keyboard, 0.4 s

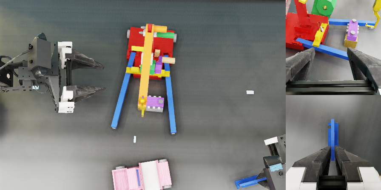R 241 714 16, -47 88 -11, -25 -2 97, 4. L -105 694 238, 95 29 8, 10 -6 -99, 49. Camera 780, -1 96 27, 100 1 0

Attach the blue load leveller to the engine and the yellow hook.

R> a51 r13 w20 e4 l1 x4 L> d14 f9 s19 e6 j7
